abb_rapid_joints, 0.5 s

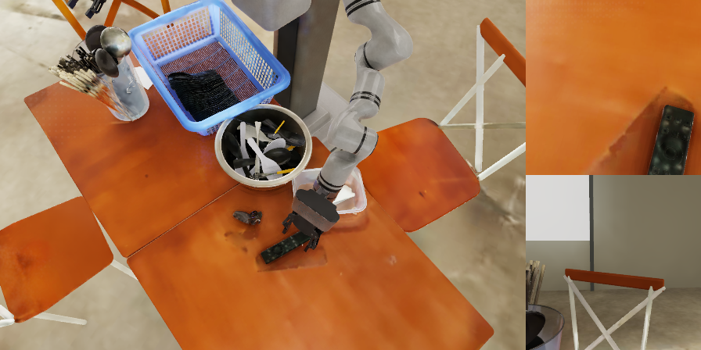R joints -10 120 -56 -104 -102 -59 116, 430 -325 217, 93 25 -26, 27 -96 2, 66. L joints -16 -77 80 46 116 60 -158, 391 563 47, 42 7 -90, 12 -99 -2, 64. Camera 629 697 916, -30 -33 -89, -75 66 0
T_ROB_R: MoveAbsJ [-9.8,120.4,-56.0,-103.6,-101.8,-58.6,116.4], vmax, fine, tool0;
T_ROB_R: g_MoveTo 65.6;
T_ROB_L: MoveAbsJ [-16.4,-77.4,80.0,46.0,116.2,59.7,-157.5], vmax, fine, tool0;
T_ROB_L: g_MoveTo 64.1;

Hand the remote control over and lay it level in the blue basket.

T_ROB_L: MoveAbsJ [-18.0,-79.0,80.1,41.7,116.1,57.4,-154.9], vmax, fine, tool0;
T_ROB_L: g_MoveTo 65.6;
